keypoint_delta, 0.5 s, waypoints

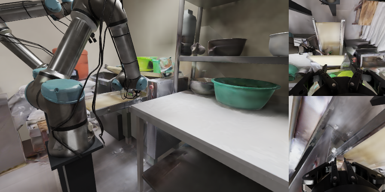R -78 302 1056, 10 79 61, -99 0 16, 25. L -418 -109 1169, 38 87 32, -66 1 75, 88. Camera 378, 0 29 96, 100 0 0

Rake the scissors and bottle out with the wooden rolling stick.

R475500502457499510507499497
